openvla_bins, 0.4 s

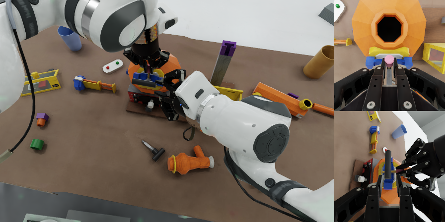R -20 -65 600, -56 -34 76, 14 -94 -31, 29. L -57 -134 681, 2 37 93, 98 17 -9, 17. Camera 763, 1 -46 -89

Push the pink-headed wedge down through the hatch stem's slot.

128 128 127 128 128 128 84 128 128 128 128 128 128 0
